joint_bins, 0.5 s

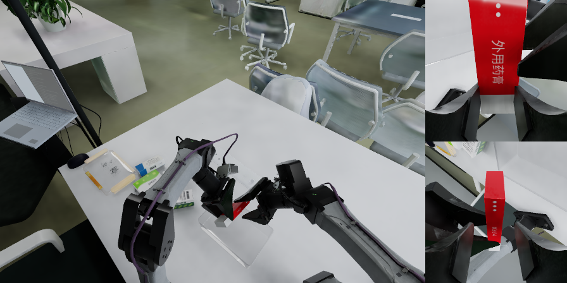R joints 18 65 52 -39 -30 77, 227 -31 202, 34 65 -68, -60 -41 -69, 53. L joints -22 102 90 -85 44 10, 205 23 196, -35 -61 -71, -35 -62 70, 39. Camera -96 73 837, 70 -2 -72, -4 -100 -1

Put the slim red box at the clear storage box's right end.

128 130 128 130 127 127 113 128 128 128 128 128 128 96
